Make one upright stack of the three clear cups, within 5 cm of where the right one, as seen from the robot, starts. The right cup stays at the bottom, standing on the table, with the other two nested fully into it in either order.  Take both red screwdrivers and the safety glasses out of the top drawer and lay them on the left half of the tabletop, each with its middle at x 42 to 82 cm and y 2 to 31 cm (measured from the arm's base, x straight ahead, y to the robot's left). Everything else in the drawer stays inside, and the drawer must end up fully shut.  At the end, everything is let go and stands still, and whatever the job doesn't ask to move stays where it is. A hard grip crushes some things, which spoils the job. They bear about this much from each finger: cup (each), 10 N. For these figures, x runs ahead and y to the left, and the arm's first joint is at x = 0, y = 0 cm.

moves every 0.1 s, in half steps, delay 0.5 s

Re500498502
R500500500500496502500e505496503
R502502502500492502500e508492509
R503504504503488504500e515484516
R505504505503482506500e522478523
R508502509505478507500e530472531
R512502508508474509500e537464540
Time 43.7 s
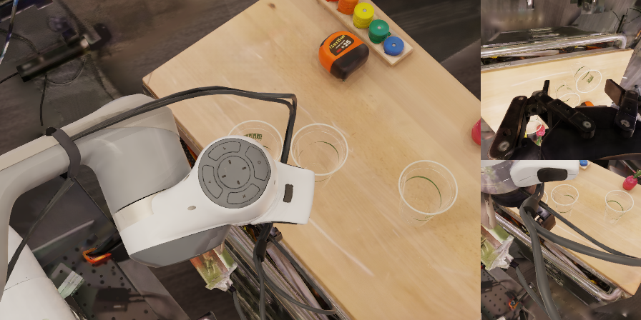C565 R499754355503595530442477578088e392673280

R515500508510470510500e545460549
R519502507510466512500e554456554
R524502510514464512500e561454559
R527504514516462511500e570454563
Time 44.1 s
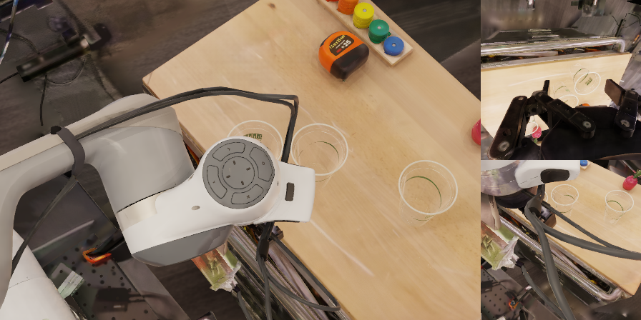C565 R499756356500595530437477574088e394671282

R531504517520460511500e576456566
R534506519522458508500e580458568
R538506522525458506500e587462569
R542508523529458505500e593466568
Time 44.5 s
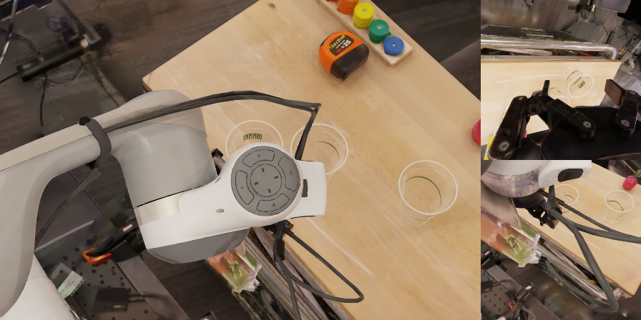C565 R499757358492594534427471562088e399667286

R547508527533458503500e597470569
R551508528535458500500e601476568
R556510529538458498500e604482566
R558510531540460495500e606488563
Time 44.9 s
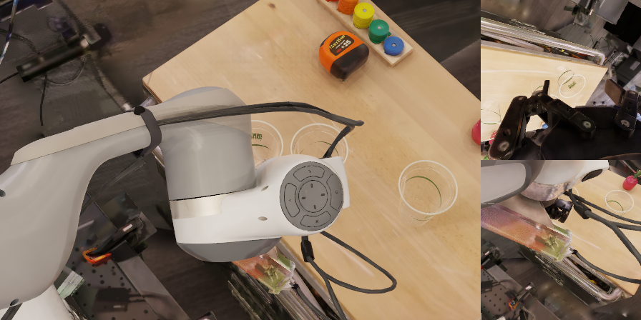C565 R502758361482590540417464543088e408662294

R560512530543462491500e607494559
R564514530545466488500e607500555
R566514529544468486500e606504551
R568514529544470484500e605510547
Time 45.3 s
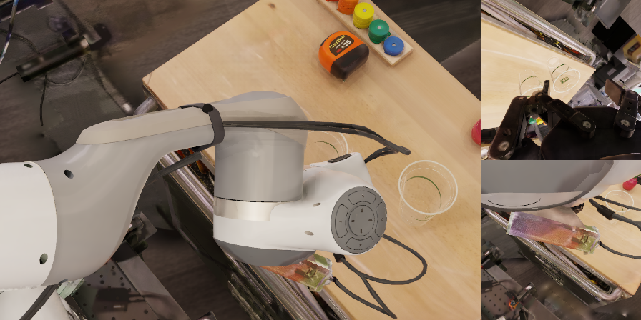C565 R507761365473583549411459519088e419658302

R567514527544472482500e603514543
R569514525543476480500e598518538
R567514523543478479500e593522533
R565514524541480479500e586524530
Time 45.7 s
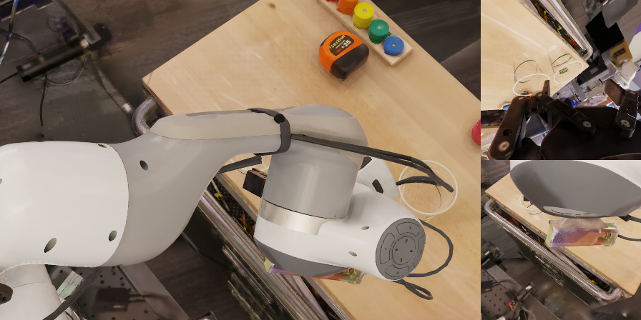C565 R514764369467574559407463495088e432658309

R561514522539484477500e579524525
R558512519535486478500e573526522
R553510515533488480500e564524518
R548504510530490483500e557522513
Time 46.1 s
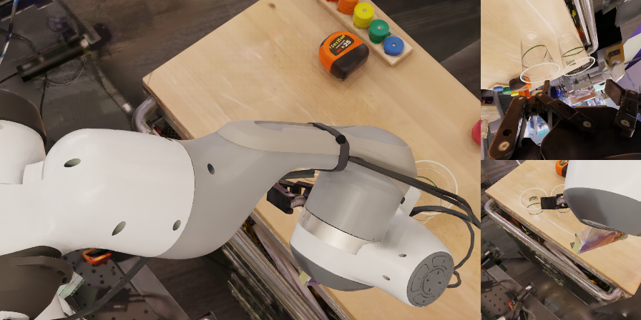C565 R522767372466564568406474477088e445659314

R544502509526492483500e548520510
R538498508520496486500e537516506
R528494507517496491500e525512504
R519488507513498494500e516508501
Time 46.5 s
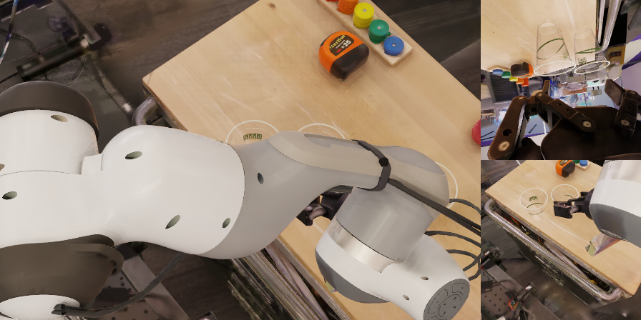C565 R528771375467557575406488467088e454662317

R515486506511498496500
R513484504510500496500
R513484504510500496500
R512486502508500497500
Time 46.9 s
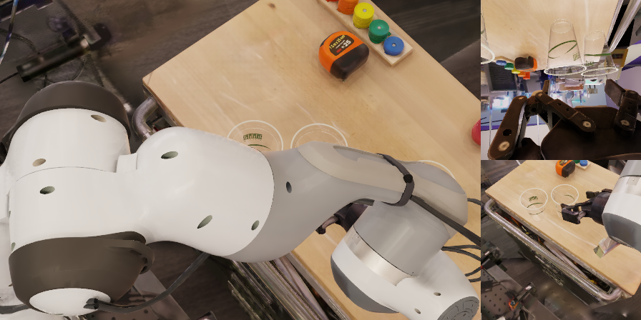C565 R532773375468553578407496464088e460664319

R510488500506500499500
R506494501
R502498502
hold
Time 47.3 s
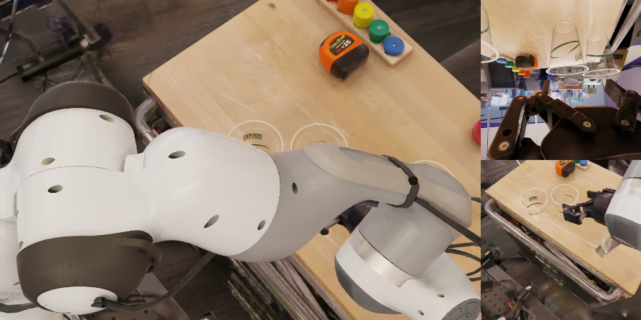C565 R533773376468552579407498463088e461665319

hold
hold
hold
hold
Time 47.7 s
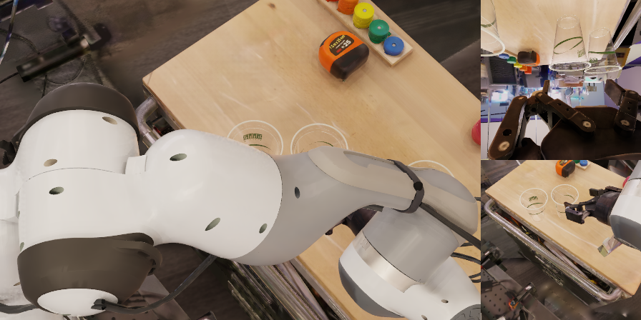C565 R534771376468550580407500463088e461665319

hold
hold
hold
hold
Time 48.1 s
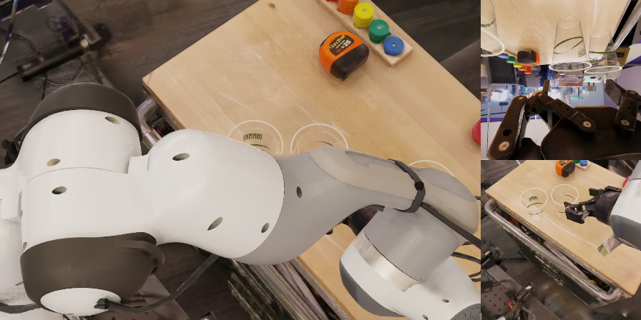C565 R534772376468550580407500463088e462665319

R498528511
R493556521
R493578528
R488594537
R486592539
R486582539
R491556528
R491538528497502494500
R491526528497502494500
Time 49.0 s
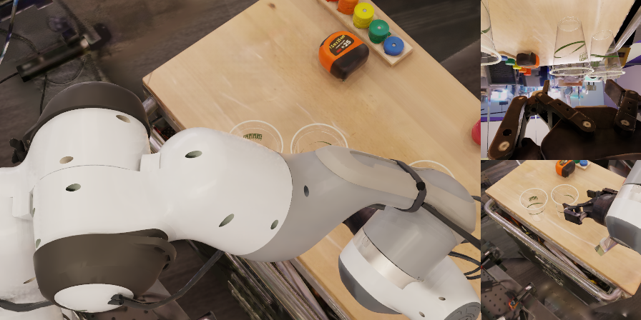C565 R533778379467549581407499463088e465667321

R489520528497502494500
R489518520495502497500
R489518518495502497500
R489518516495502497500
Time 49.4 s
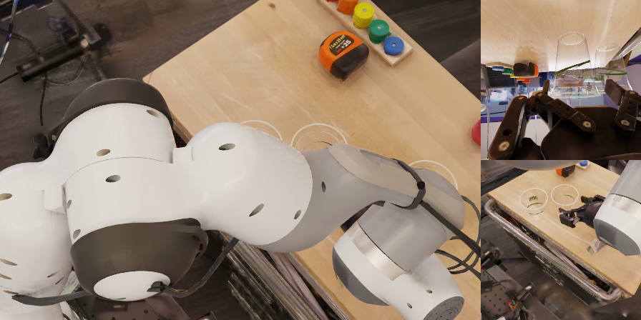C565 R532788384466548581407498463088e470670324

R489518516
R487518518
R487518518495502497500
R487516516495500497500
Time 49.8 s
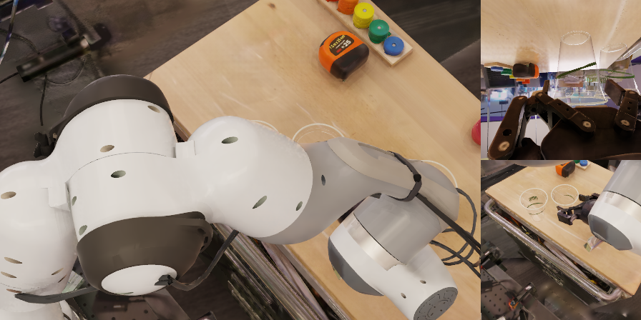C565 R531789388467548581407499463088e470671325

R490516512495500497500
R493514505495502497500
R494514503495502497500
R494514501495502497500
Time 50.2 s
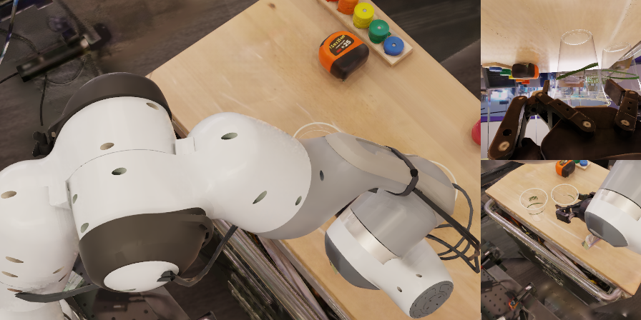C565 R530789391467548581407499463088e470671326

R494512501495502497500
R494512501495502497500
R494510501
R494504499
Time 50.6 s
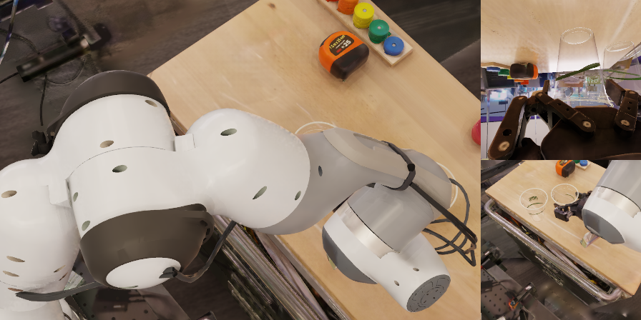C565 R529790392467548581407499463088e470671327

hold
R499496496
R501494496
R502494498
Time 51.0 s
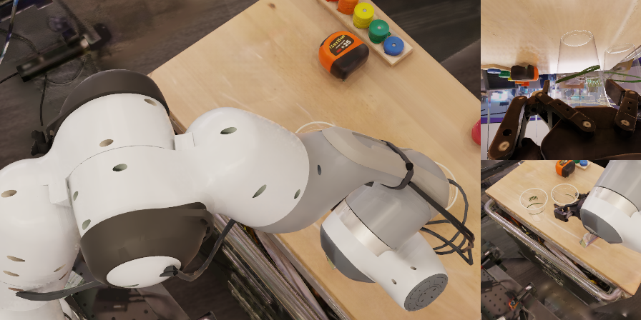C565 R529791392468549581407499463088e470671327

R500494498
R498494500
R496496501
R496496501
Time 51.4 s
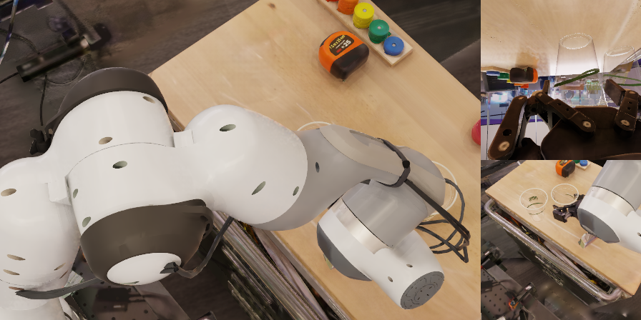C565 R529792392468550580407499463088e470671327

hold
hold
hold
hold
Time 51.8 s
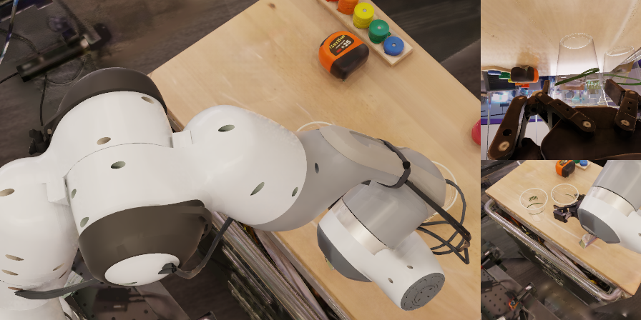C565 R529792392469550581407500464088e470671327

R502502500500500500488
R502502500500500500488
R502502500500500500489
hold
hold
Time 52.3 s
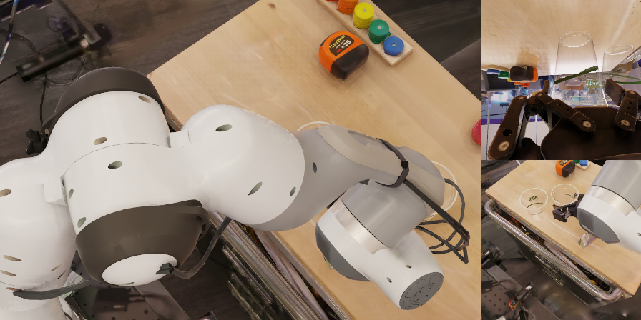C565 R528791392468550581407500464088e469670327

hold
hold
hold
hold
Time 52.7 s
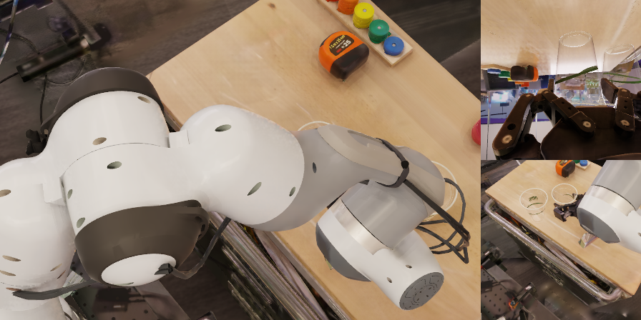C565 R529791392469550581407500464076e469670327

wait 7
R504472501
R510442500
R508398501
R504356499
R501330492
R501318484
R522352472496508503500
R540390461497520505500
R544430458497522505500
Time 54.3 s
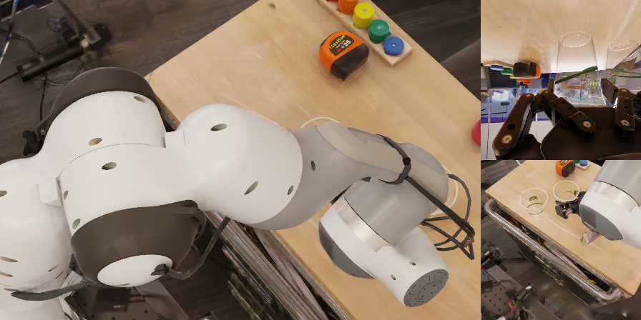C565 R531784393469550581407501464076e466668325

R557464454497526507500
R570480456497528505500
R584486457499532504500
R564486473501524504500
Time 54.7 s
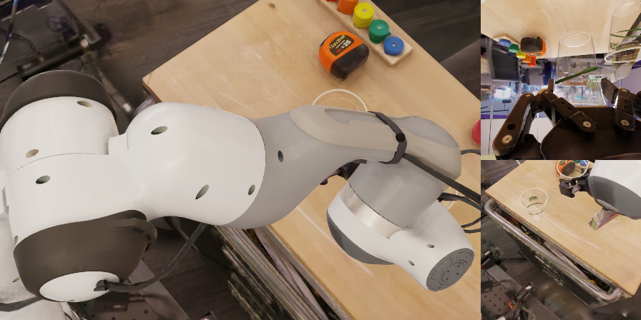C565 R536762392473550583405503468076e457663321

R571488474501524504500
R579492473501528506500
R586492469501530504500
R573492474501524504500
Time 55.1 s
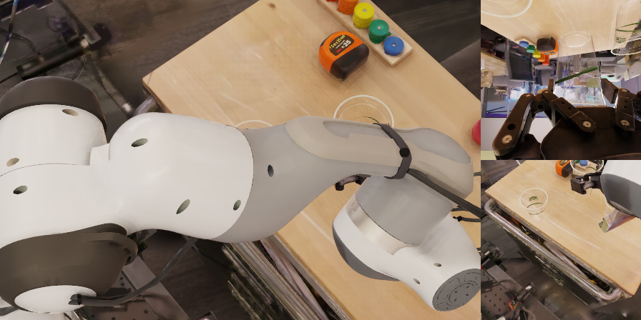C565 R545759385484551585402502480076e455662319

R565490477503522504500
R557488480503520504500
R554488483503518504500
R548488484501516504500
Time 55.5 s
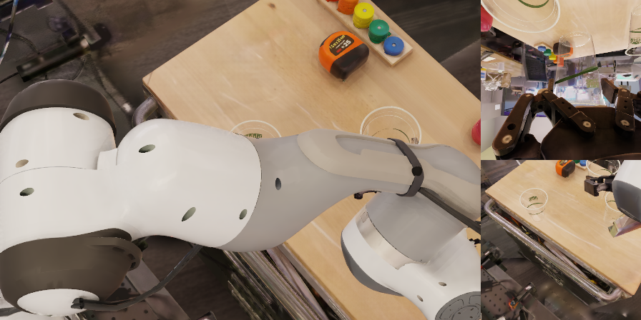C565 R555759380494551586400502492076e457663319

R542488487501514504500
R537488490503512504500
R533488490503512504500
R531488491503512504500
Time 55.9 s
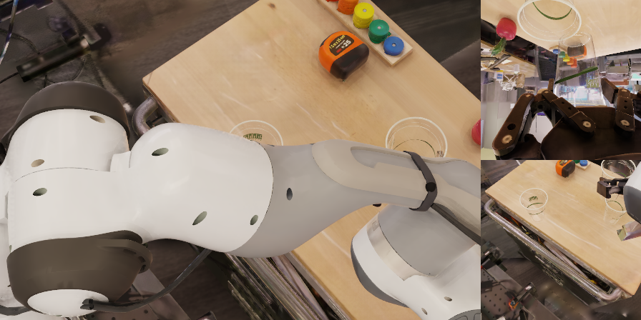C565 R563760377502551586400502501076e459664319

R531488491503510504500
R531486491503510504500
R525486494503508504500
R519488495503506504500
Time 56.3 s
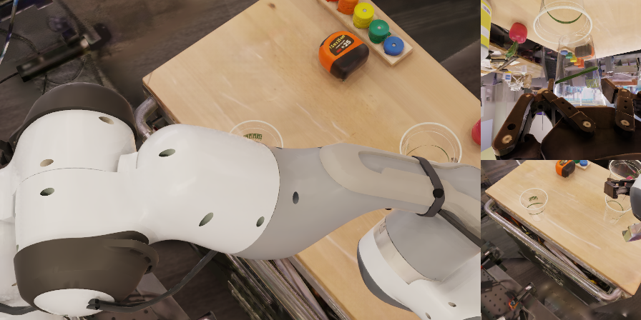C565 R567760375506551586400502506076e461665319

R514488498501506504500
R512486498501506504500
R512486498503504504500
R510486500
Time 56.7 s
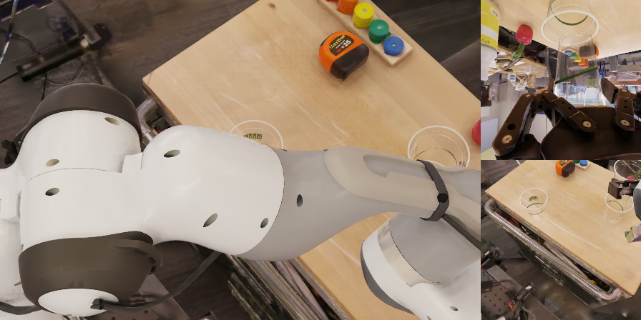C565 R570760374509551586400502509076e462665319

R508486501
R506492499
R502494500
hold
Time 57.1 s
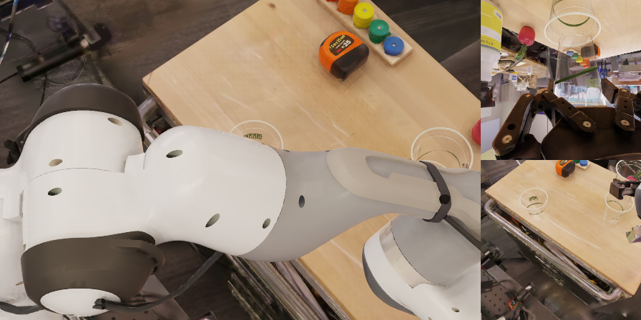C565 R570760374509551586401501510076e462665319

hold
R496500503
R496500503
hold
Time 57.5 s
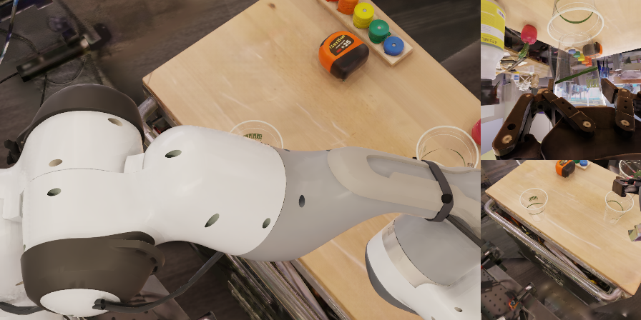C565 R572759373510550586401501512076e462665319

hold
hold
hold
hold
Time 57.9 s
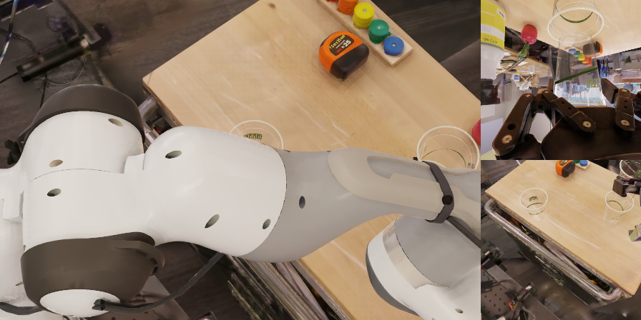C565 R572758373510550586401500511076e462665319

R500530500
R500556502
R500566502
R500572500
R502566500
R502556498
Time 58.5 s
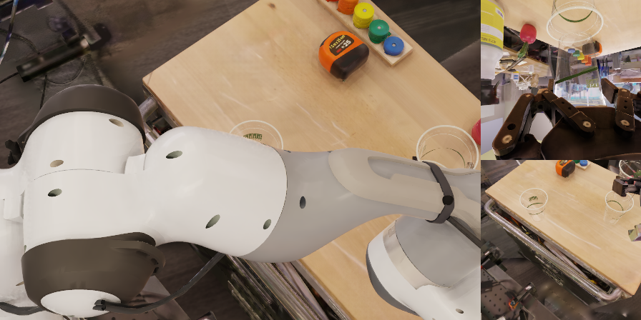C565 R571759374510550586401500511076e463666319

R504544497
R504530497497500494500
R504524497497500494500
R504520499497500494500
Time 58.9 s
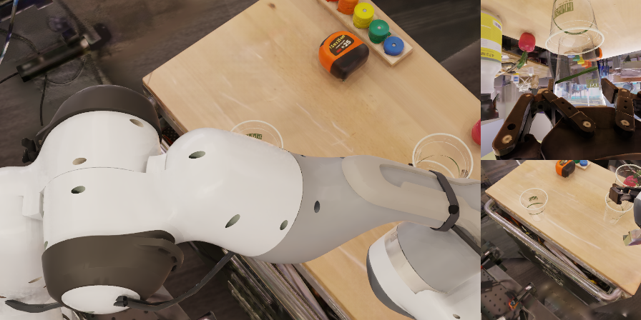C565 R571768374509549587401498511076e467668320

R506522499497500494500
R506524497497500494500
R506526497497500494500
R506526497497500494500
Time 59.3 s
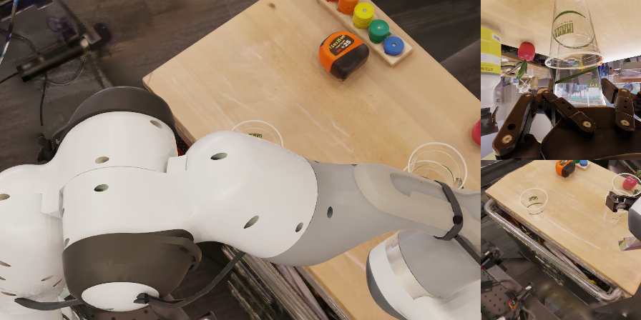C565 R571774374509549587401497511076e470670321

R504520497497500494500
R504514497497500492500
R504508497497500492512
R504506497497500492512
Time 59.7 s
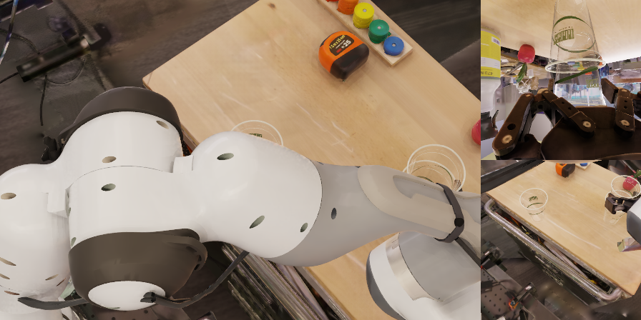C565 R571776374509549587401497511076e471671322

R503504495497500494511
R503506495495500495500
R503506495
R502504498
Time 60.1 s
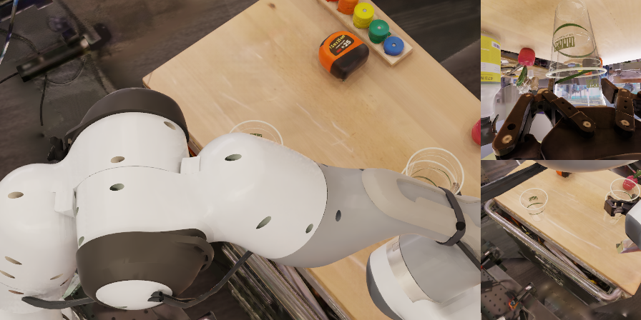C565 R571778374509549587401497511077e472672322

hold
hold
hold
R496500501
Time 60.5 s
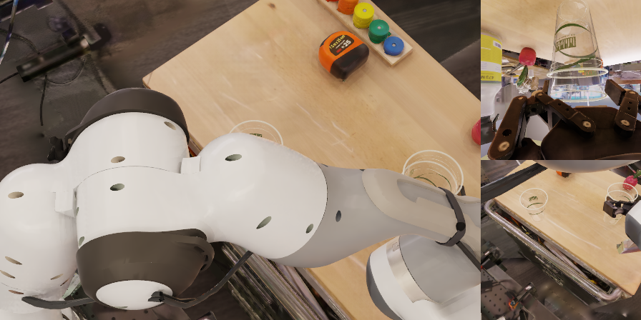C565 R572778374510549586401499511088e472672322

R496500501
R496500501
R496500501
R496500501
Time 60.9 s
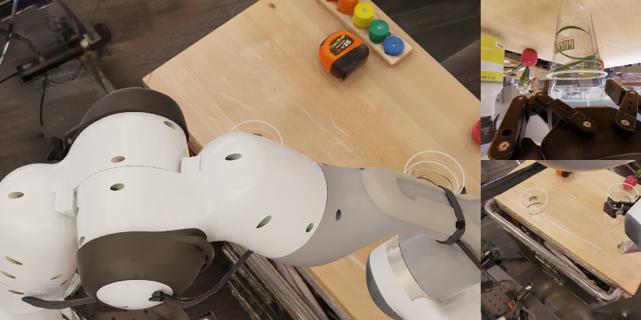C565 R572779374510550586401500512088e472672322

R496500501
R496500501
R496500501
R496500501
R496498499
R496498499
R498498498
R498498498
R498498498
R498498498
R498496498
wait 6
R499508494484500503500
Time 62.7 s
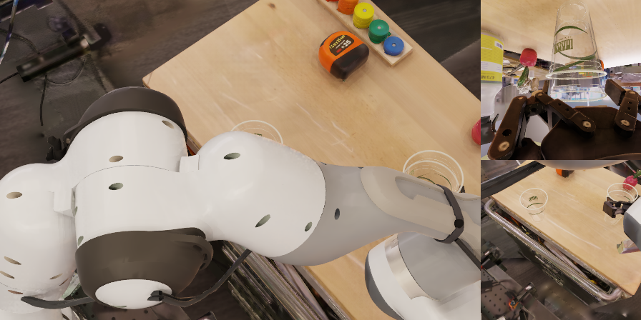C565 R572778374510550586401500511088e472671322

R498514488470500503500
R498514488458500505500
R498510490453502508500
R498510488451502508500
R500512486451502508500
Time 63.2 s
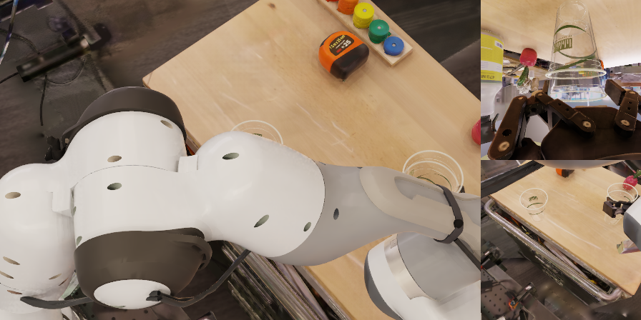C565 R572779373510552585401501511088e471671323

R500512476465504506500
R500512465476504504500
R497494444498504502500
R492476426514504502500
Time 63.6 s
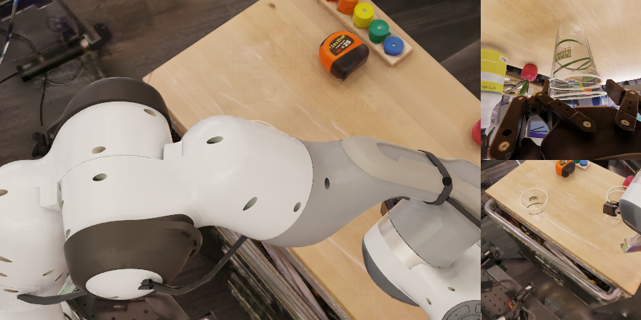C565 R571782371508571570401501510088e468669324

R462462442525496502500
R435452464533488503500
R433456489533488501500
R423466515528486499500
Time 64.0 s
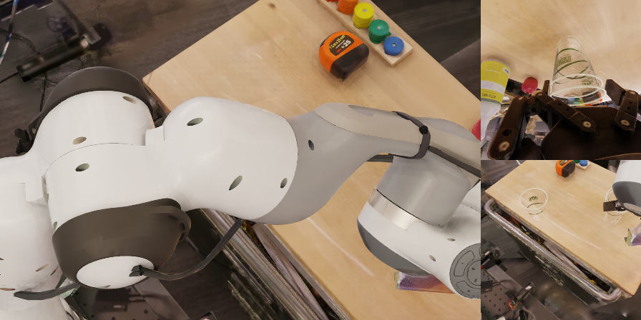C565 R571783367507581558401502510088e465668325

R416474532524484500500
R408480542524482500500
R433482534520486499500
R431482536520486499500
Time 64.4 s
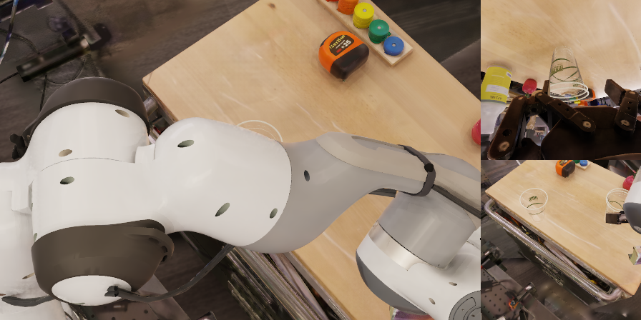C565 R565779358504576565400499508088e462666321

R427480537520486499500
R416480541520484499500
R437480535518488499500
R435478535518488499500
